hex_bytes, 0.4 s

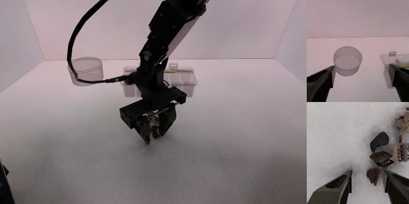R 3 320 307, 0 100 0, 81 0 59, 36. L -254 1 373, 13 42 90, 99 -10 -10, 69. Camera 337, -1 59 81, 100 1 0

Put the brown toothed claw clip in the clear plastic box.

8038047FE8008067EFC33800800800800800800000
